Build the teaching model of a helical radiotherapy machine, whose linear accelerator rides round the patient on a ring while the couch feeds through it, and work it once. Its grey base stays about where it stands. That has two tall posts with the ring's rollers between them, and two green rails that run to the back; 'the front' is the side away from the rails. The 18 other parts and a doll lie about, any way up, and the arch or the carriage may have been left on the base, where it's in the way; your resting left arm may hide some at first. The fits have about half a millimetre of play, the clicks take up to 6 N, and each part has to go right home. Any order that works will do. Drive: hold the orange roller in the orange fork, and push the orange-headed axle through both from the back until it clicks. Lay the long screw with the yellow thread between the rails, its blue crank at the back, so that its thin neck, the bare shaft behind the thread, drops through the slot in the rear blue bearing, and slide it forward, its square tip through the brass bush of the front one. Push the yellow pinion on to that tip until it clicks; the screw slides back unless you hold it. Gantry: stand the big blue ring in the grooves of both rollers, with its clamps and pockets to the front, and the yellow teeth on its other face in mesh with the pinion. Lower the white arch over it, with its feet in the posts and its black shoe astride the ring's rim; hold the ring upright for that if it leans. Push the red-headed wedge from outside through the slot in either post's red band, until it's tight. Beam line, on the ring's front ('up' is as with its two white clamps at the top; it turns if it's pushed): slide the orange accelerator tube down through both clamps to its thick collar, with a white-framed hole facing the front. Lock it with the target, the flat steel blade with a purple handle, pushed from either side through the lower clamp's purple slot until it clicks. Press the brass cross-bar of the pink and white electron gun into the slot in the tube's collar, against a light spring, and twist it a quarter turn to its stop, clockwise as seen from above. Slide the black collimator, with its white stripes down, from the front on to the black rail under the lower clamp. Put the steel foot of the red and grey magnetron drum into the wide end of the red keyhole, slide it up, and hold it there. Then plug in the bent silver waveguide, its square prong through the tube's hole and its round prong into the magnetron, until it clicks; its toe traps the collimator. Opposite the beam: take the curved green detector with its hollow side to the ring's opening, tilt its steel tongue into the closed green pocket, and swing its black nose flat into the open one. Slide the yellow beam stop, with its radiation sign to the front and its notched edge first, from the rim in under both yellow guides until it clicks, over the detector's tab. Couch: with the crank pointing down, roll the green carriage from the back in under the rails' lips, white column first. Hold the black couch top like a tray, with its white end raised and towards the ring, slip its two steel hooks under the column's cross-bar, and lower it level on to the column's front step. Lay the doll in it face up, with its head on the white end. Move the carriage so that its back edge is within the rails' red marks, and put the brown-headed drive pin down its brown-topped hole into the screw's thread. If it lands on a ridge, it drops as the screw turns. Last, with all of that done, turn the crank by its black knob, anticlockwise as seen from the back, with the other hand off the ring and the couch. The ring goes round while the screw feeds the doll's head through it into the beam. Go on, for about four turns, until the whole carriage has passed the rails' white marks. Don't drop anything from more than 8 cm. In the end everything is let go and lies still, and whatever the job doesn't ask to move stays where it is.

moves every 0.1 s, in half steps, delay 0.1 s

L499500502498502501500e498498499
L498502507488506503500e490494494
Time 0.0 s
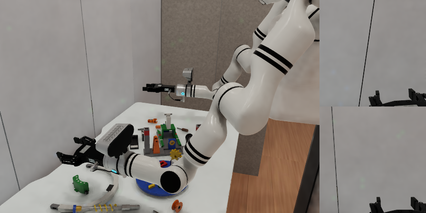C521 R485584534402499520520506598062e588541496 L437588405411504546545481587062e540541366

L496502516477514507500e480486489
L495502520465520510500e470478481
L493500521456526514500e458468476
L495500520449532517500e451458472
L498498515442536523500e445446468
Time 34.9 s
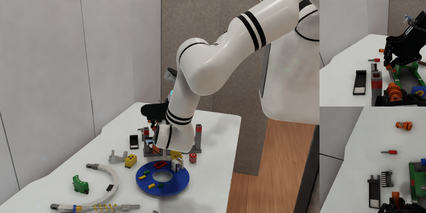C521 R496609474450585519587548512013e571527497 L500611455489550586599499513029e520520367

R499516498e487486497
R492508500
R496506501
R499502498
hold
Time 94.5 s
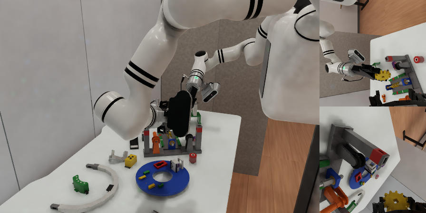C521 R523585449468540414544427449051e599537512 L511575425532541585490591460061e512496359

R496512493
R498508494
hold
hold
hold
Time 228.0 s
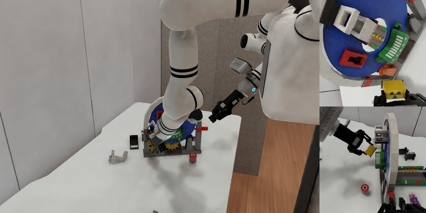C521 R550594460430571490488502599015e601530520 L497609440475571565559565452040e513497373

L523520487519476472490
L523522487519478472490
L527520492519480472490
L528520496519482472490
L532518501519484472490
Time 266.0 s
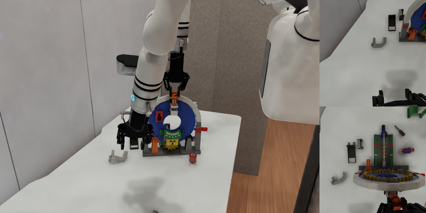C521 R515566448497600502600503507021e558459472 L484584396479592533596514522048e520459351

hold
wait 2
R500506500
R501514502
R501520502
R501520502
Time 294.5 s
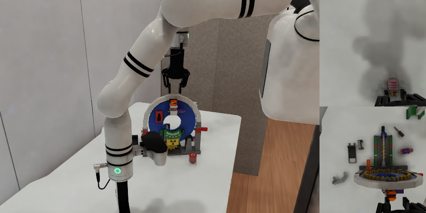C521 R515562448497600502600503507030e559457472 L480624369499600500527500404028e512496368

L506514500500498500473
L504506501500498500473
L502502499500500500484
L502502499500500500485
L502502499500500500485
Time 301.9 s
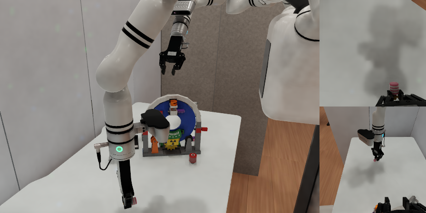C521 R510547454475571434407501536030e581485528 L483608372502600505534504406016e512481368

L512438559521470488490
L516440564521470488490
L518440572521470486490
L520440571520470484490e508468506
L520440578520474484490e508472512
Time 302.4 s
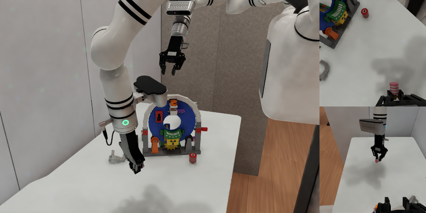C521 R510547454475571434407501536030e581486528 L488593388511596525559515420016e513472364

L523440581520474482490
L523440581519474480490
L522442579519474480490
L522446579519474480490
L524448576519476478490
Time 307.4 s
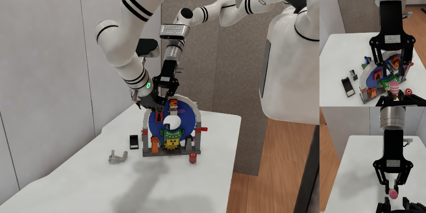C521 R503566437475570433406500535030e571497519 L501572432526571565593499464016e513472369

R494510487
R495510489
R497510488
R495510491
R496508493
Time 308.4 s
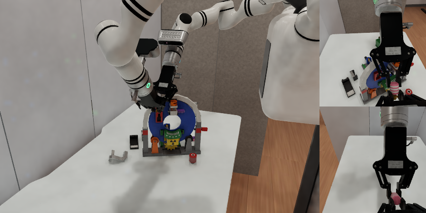C521 R502569434474569433406499535016e569500517 L501572432526571565593499464016e513472369

R500500500500500500486
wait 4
L500500500500500500514
L500500500500500500509
L500500500500500500507
hold
hold
hold
L495488489
L492476477
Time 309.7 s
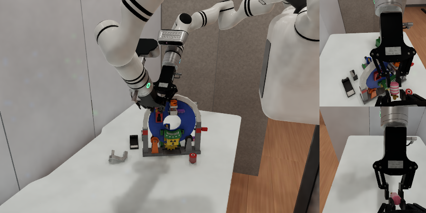C521 R502569434474569433406499535016e569500517 L502572431526571565593498464025e513472369

L482460466
L478450458
L482464474
L492486492
L498496501
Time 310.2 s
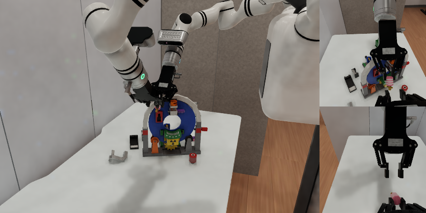C521 R502569434474569433406499535016e569499517 L499564424526571565593498464025e514468365

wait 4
R512486499500508485490
R524472497502516470490
R524466495503516468490
R520474497504516470490
R518484499506518469490
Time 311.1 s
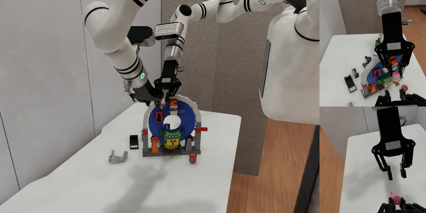C521 R507565433483575436414520547016e566491515 L499564424526571565593499464025e514467365

R516488500508520469490
R514490498508522471490
R514492498511522472490
R513492501511524474490
R510492499512524476490
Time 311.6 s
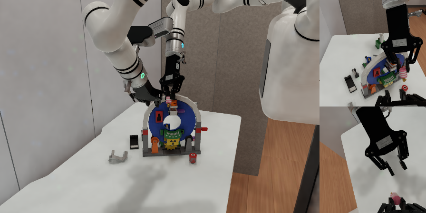C521 R511563433492583444433537564016e562483510 L498564424526571565593499464025e514467365

R509494504512526478490
R509494504512526478490
R510494506515526479490
R507494504515528479490
R507494504514528482490
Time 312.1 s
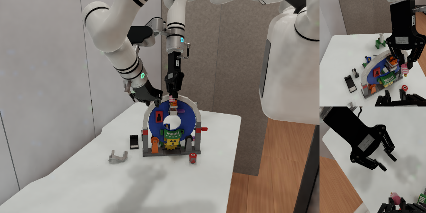C521 R514563435498590457463539584016e559475502 L498564424526571565593499464025e514467365

R506496507514530484490
R505494511517530485490
R503494510517530487490
R503494510516530489490
R503494512516532489490
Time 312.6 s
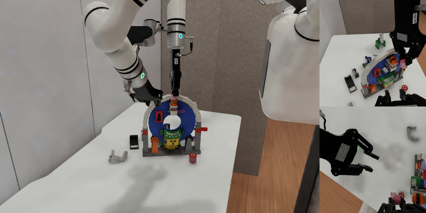C521 R515562438500595470495530595016e557469494 L498564424526571565593499464025e514467365

R502494514516532489490
R501494512516532491490
R501494512517532493490
R501494512517532495490
R500494515515534496490
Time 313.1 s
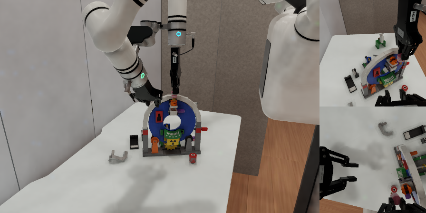C521 R516561442501599485528515595016e557464486 L498564424526571565593499464025e514467365

R500496515516534498490
R500498516516532500490
R499500513515528500490
R501500510510520499490
R500504508508516500490
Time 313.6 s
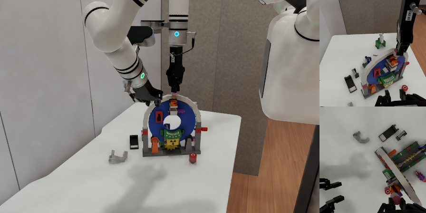C521 R516561446500600496552503585016e557461480 L498564424526571565593499464025e514467365

R501508510509518502490
R501508510509520502490
R500506506506514500490
hold
hold
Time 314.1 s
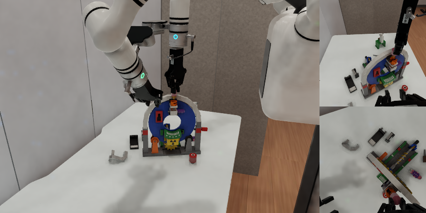C521 R516562448499600503564498577016e557461476 L498564424526571565593499464025e514467365

hold
hold
R501498496
R500496492502502501490
R500498494
hold
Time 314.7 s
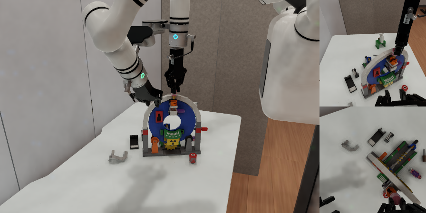C521 R516562447499600504565498576016e557461475 L498564424526571565593499464025e514467365

hold
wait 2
R500506500
R498512501
R500512500
R501512502
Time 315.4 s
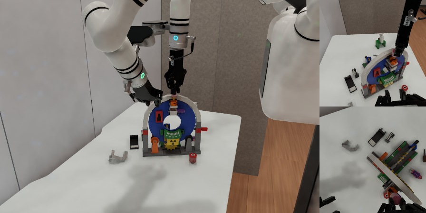C521 R516563447499600504565498576016e557461474 L498564424526571565593499464025e514467365

R501512502
R501508502
hold
hold
hold
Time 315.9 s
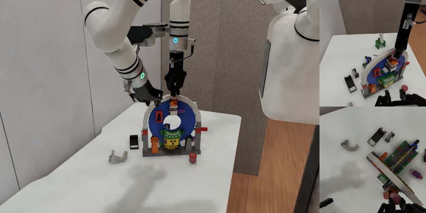C521 R516565447499600504565498576016e556462474 L498564424526571565593499464025e514467365

R500504500
R500508500
R502510499500502500490
R502510499
R500506500
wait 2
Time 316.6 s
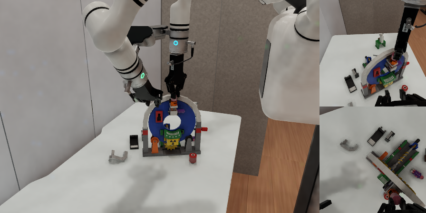C521 R516567447499600504565498576016e556463474 L498564424526571565593499464025e514467365

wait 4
R500502500
R502504499
R502504499499500502490
R504506499
R502504501
R502504501
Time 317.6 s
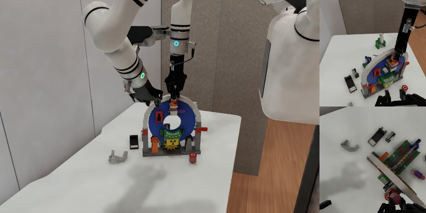C521 R516567447497600503566499576016e556462475 L498564424526571565593499464025e514467365

R502504499
R504504499
R504504501
R504504501
R504504501
R504504501
R504504501
R504504501
R504504501
R504504501
R504504501
R502504499500518500490
R502504499499534498490
R501504498501536498490
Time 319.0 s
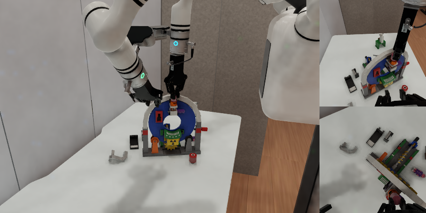C521 R516567447497600503572500569016e556462475 L498564424526571565593499464025e514467365

R501504498501536498490
R502504499502536499490
R504504499500538500490
R504504499500538500490
R502504499500536500490
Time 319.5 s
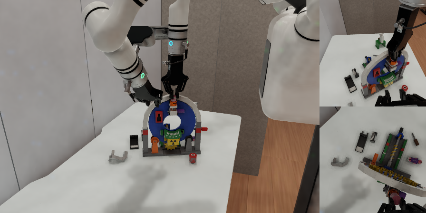C521 R515567447499600504592500540016e556463472 L498564424526571565593499464025e514467365

R502504499500536500490
R502504499499538498490
R502504499499538498490
R504504501500536500490
R504504501500536500490
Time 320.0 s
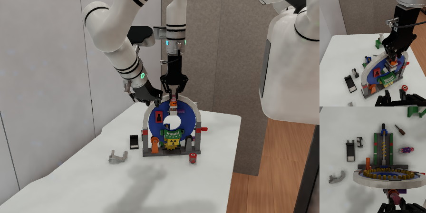C521 R514567447500600503600500506016e556464470 L498564424526571565593499464025e514467365

R504504501500536500490
R502504501501538498490
R502504501501538498490
R504504501500536500490
R504504501500536500490
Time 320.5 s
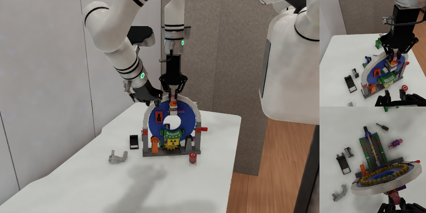C521 R514567447500600503595501467016e556465469 L498564424526571565593499464025e514467365

R504504501500536500490
R504504501500538500490
R504504501499538498490
R504504501499536498490
R504504501499536498490
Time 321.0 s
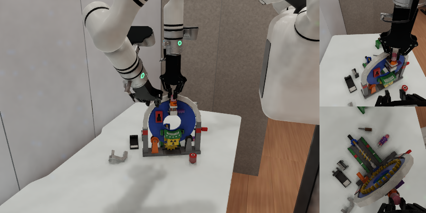C521 R513567447500600502580501440016e556464468 L498564424526571565593499464025e514467365

R505504503500538500490
R504504501502522499490
R504504501
R506504500
R506504500
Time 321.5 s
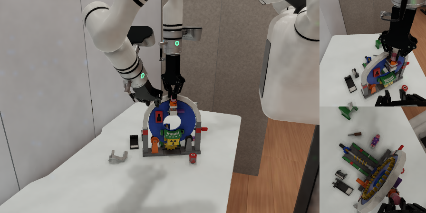C521 R513567447500600502566501425016e556464468 L498564424526571565593499464025e514467365

R504504501
R504504501
R506504500
R506504500
R504504501
R504504501
R506504500
R506504500
R504504501
R504502501
R502502501
R502502501500500500514
R502502501500500500506
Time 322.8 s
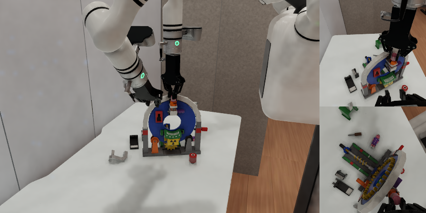C521 R513567447500600502566502425017e556465468 L498564424526571565593499464025e514467365

hold
hold
hold
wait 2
R499484498
R499470498
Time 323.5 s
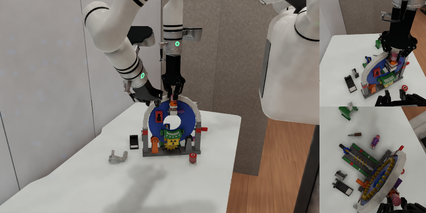C521 R514567448501600503566502425022e556464468 L498564424526571565593499464025e514467365

R498450494
R498440494
R496458495
R497484497
hold
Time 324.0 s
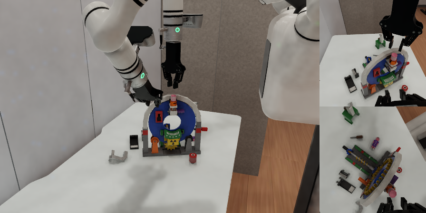C521 R513557447500600503566502425022e558460468 L498564424526571565593499464025e514467365

hold
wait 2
R499470502497504505530
R494442510497508511530
R482440526494514523520
R475454538492518529500
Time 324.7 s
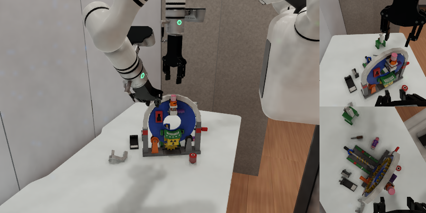C521 R513550449493600500562504421051e562453473 L498564424526571565593499464025e514467365

R474486555490520532500
R470508556489520534500
R476532556489518528500
R477540550490516524500
R486532533494510514500
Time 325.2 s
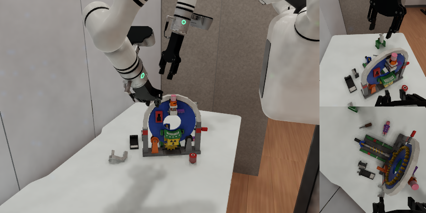C521 R507552461470595496547511412051e571443485 L498564424526571565593499464025e514467365

R489536528494508514500
R483548534490510517500
R494542529494506510500
R491544519493506510500
R484554525492508515500
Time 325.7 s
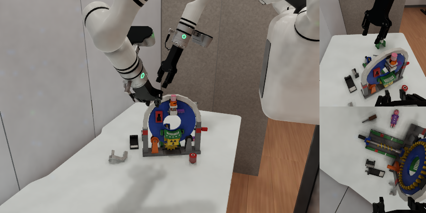C521 R502562470456589493536511407051e569445487 L498564424526571565593499464025e514467365

R499546519496504507500
R496544507494502508500
R487554520491506513500
R500550516495504505500
R500552506493504506500
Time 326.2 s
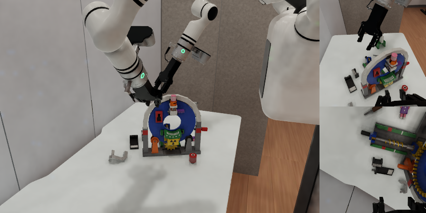C521 R500573476448585492531510405051e563452482 L498564424526571565593499464025e514467365

R490558517491506513500
R496568522493506510500
R494570516492506508500
R489572520493508510500
R494578523491508511500
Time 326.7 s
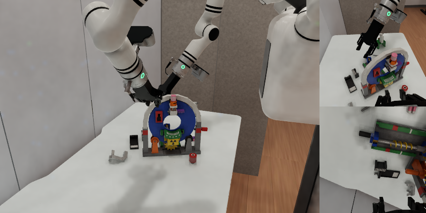C521 R497587481439579489525506403051e555468480 L498564424526571565593499464025e514467365

R494578516490506509500
R496572516492506508500
R494558510494504508500
R500540506495504504500
R497532505
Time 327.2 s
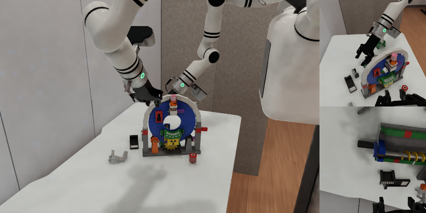C521 R494602484432572487520501402051e552488485 L498564424526571565593499464025e514467365

R493528504499502502500
R496528501
R500524500499500502500
R499518502
R499518502
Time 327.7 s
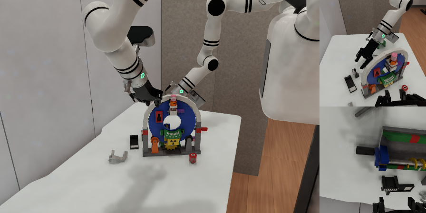C521 R493608485430571487518500402051e553495487 L498564424526571565593499464025e514467365

R496516499
R496516499
R498516499
R500510500
R502506499
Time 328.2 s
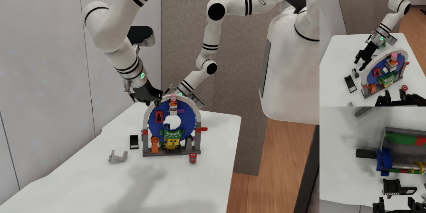C521 R491611485430570487518500402051e553499487 L498564424526571565593499464025e514467365

hold
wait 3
R491512498
R482520495499502502500
R481522493
R486522494
